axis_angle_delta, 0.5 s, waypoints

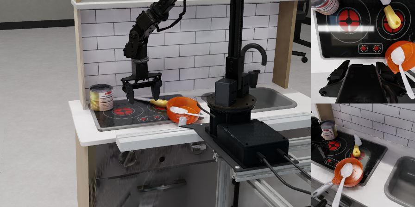R 195 136 74, 6 -6 -100, 1 -100 6, 51. Camera -727 374 414, 90 -26 -35, -28 -96 0

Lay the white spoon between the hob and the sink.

position: -3.1 -5.2 0.2; rotation: 0.08 0.41 0.91 10.6; gripper: 4.3
